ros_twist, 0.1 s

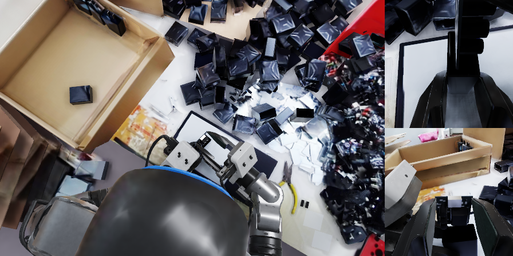R 206 9 109, 41 91 -10, 89 -42 -17, 35. L 196 23 32, 77 -36 -53, -43 -90 0, 24. Camera 94 3 760, 20 6 -98, 31 -95 0

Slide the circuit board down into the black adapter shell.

right_twist: {linear: {x: 0.005, y: -0.001, z: -0.026}, angular: {x: 0.05, y: 0.05, z: -0.04}}
right_gripper: {position: 0.024}
left_twist: {linear: {x: 0.000, y: 0.000, z: 0.000}, angular: {x: 0.00, y: 0.00, z: 0.00}}
left_gripper: {position: 0.007}
